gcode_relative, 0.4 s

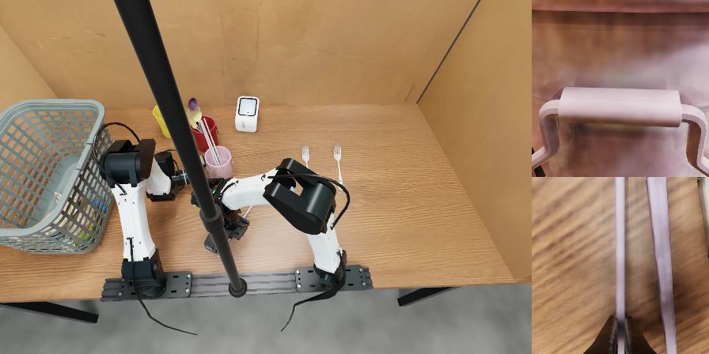R 154 38 13, -2 1 -100, 52 85 0, 4. L 390 99 35, 32 -93 -14, -94 -33 2, 88. Camera -181 -49 852, 55 -3 -84, -4 -100 1

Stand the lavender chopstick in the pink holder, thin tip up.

T1 G91 G1 X0.3 Y-0.7 Z49.2 A-0.2 B0.1 C-0.2 S0.0
T2 G91 G1 X0.0 Y0.0 Z0.0 A0.0 B0.0 C0.0 S82.4
